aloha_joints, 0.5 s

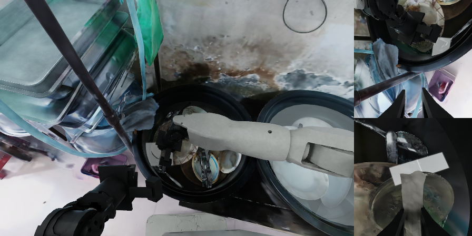R joints -49 -26 87 94 36 8 62, 430 103 777, -3 30 -95, 21 93 29, 18. L joints -35 17 -2 -159 -73 19 81, 279 171 1035, 60 -21 -77, -80 -7 -60, 19. Torso joints -262. Base. Head -3 60. Camera 166 58 1507, 49 -2 -87, -3 -100 0
[-0.614, 0.298, -0.036, -2.769, -1.272, 0.332, 1.411, 0.21, -0.847, -0.454, 1.517, 1.641, 0.621, 0.143, 1.077, 0.20, -0.262, 0.000, 0.000, 0.000, -0.052, 1.048]

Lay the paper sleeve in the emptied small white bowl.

[-0.614, 0.298, -0.036, -2.769, -1.272, 0.332, 1.411, 0.22, -0.847, -0.442, 1.517, 1.611, 0.632, 0.146, 1.065, 0.14, -0.262, 0.000, 0.000, 0.000, -0.051, 1.049]
